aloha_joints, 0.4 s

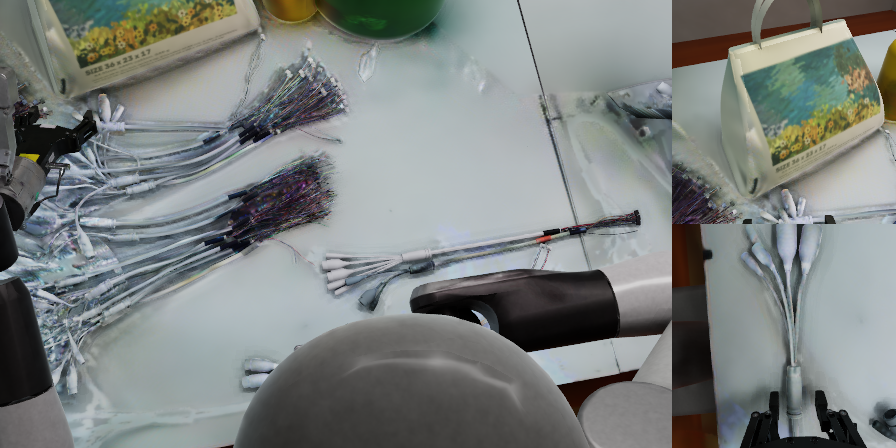R joints 47 46 -92 -132 49 66 -6, 163 -28 28, 2 34 -94, 100 -5 0, 35. L joints -16 31 -4 -96 -13 55 -27, 570 334 170, 79 -19 -58, -26 -97 -4, 69. Camera 108 23 1088, 25 -5 -97, -19 -98 0
[-0.276, 0.539, -0.071, -1.668, -0.218, 0.959, -0.471, 1.00, 0.815, 0.805, -1.611, -2.312, 0.853, 1.150, -0.097, 0.50]

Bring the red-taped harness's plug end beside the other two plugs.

[-0.276, 0.539, -0.071, -1.668, -0.218, 0.959, -0.471, 1.00, 0.883, 0.794, -1.710, -2.287, 0.916, 1.083, -0.165, 0.40]
